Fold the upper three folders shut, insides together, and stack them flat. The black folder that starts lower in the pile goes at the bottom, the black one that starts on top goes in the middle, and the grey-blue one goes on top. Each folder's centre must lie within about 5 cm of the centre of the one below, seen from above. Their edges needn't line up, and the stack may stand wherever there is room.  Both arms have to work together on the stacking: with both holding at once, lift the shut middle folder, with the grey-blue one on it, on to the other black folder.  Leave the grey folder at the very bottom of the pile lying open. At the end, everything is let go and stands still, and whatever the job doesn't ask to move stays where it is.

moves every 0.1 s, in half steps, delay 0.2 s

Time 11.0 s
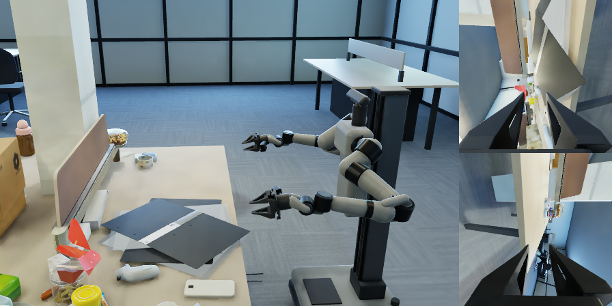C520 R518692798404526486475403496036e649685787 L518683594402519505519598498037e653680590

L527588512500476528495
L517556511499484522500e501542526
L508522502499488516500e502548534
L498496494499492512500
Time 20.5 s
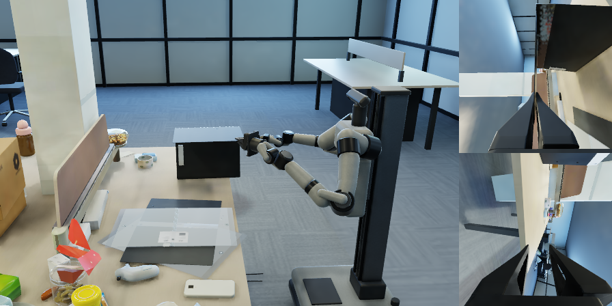C520 R518692798404526486475403496036e649685786 L506647695427498568498600501002e603681606

L491590584498498494498e481526553
L492596574498498494498e487524547
L494596568498500494499
L497582556
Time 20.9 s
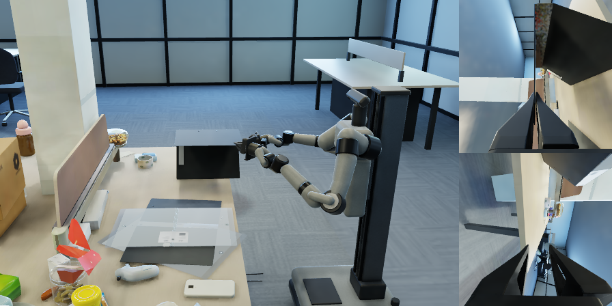C520 R518692799404526486475403496036e649685786 L505663712427499568499600500002e598687617

L503578554
L503578548
L504580546
L506572540
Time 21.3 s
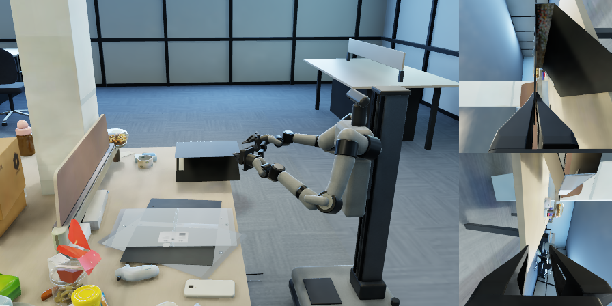C520 R518692799404526486475403496036e649685786 L503678722426499567499600500002e597691625

L508564536
L508556532
L510554531
L510548537
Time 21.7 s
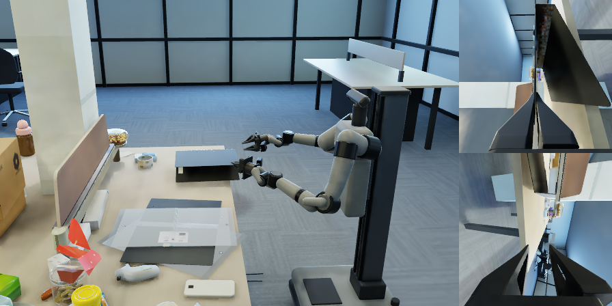C520 R518692799404526486475403496036e649685786 L502690727425499566499600500002e597694631

L512542541
L513534551
L511530555
L511526555
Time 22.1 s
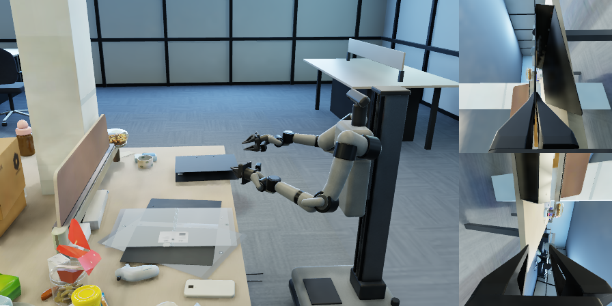C520 R518692798404526486475403496036e649685786 L501697732425499566499600500002e597695637

L511524551498504496499
L512520535492504496499
L513516519488504495499
L508516506490502495499
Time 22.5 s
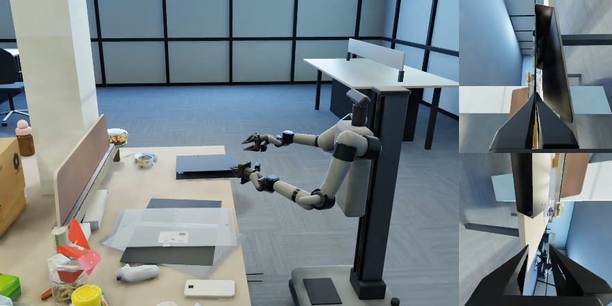C520 R518692798404526486475403496036e649685786 L502699740426499567498600500002e595695643

L508516506494502496499
L508520504496500494499
L508520504496500494499
L510520505496502496499
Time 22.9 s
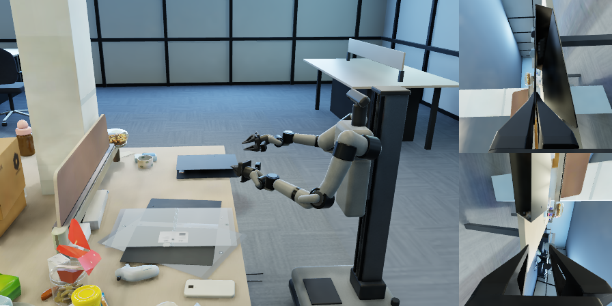C520 R518692798404526486475403496036e649685786 L502698741426501567498600497002e594695643

L508518504
L506516502
L506514502
L504512500
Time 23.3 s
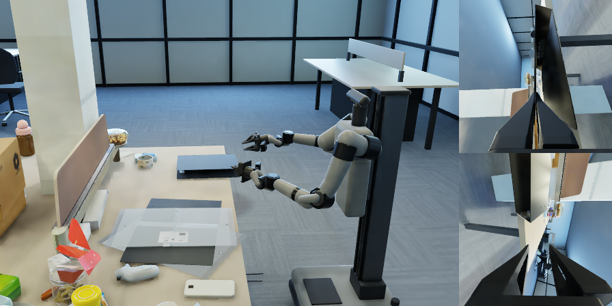C520 R518692798404526486475403496036e649685786 L502699741426501568499600497002e595695643

L504510500
L502506500
L500504498
hold
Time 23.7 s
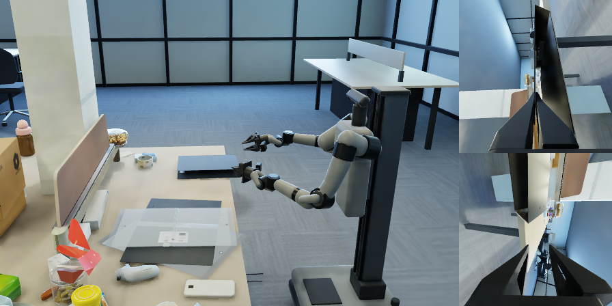C520 R518692798404526486475403496036e649685786 L503700741427502568500600496002e595695643

hold
hold
L498496500
L498496500
